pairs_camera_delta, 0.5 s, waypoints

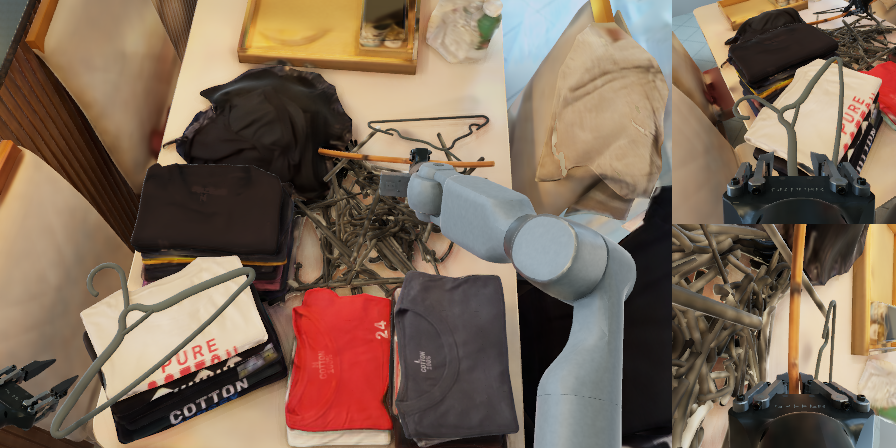R 164 -135 1369, -2 -30 95, 5 -95 -30, 13. L -422 226 987, 33 -23 91, 85 50 -19, 45. Camera 1227, 0 -46 -89

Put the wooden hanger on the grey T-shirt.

R: position x=+8 y=+3 z=-98 rotation rx=-3.1 ry=-0.5 rz=-2.2 grip=-13 | L: position x=+0 y=+0 z=+0 rotation rx=+0.1 ry=-0.1 rz=+0.1 grip=+1
